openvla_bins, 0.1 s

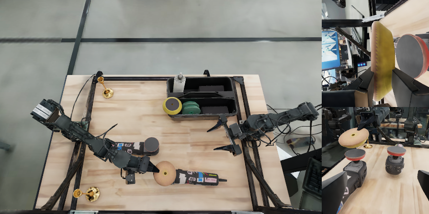R 232 146 867, -95 31 2, -28 -87 40, 79. L -20 268 824, 91 37 20, -33 31 89, 17. Camera 1040, -1 -42 -91

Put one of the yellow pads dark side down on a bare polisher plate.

128 128 128 128 128 128 250 130 129 132 128 128 128 0
